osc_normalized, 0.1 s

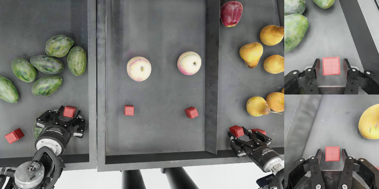R 294 -258 21, 38 18 -91, 42 -91 0, 55. L 311 376 21, 43 -8 -90, -18 -98 0, 53. Camera 436 250 667, -6 -17 -98, 13 -98 16

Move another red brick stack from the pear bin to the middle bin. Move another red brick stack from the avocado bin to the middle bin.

[-0.002, 0.001, -0.004, 0.000, 0.009, -0.002, 0.56, -0.005, -0.003, -0.005, -0.002, 0.012, -0.001, 0.57]
